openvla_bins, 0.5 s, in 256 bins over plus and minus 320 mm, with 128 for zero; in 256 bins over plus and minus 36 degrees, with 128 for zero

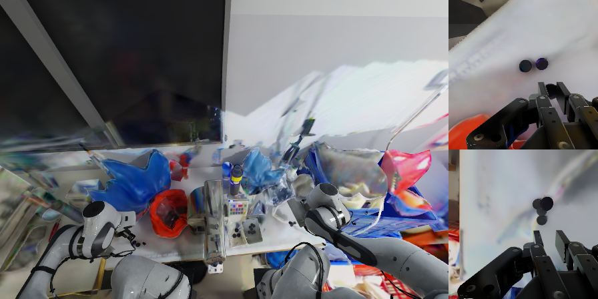R 423 388 996, -4 65 76, -27 -73 62, 22. L -476 434 892, -4 65 76, -87 -39 30, 18. Camera 1065, 3 -65 -76

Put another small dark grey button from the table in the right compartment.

128 128 129 128 128 128 65 128 128 128 128 128 128 1
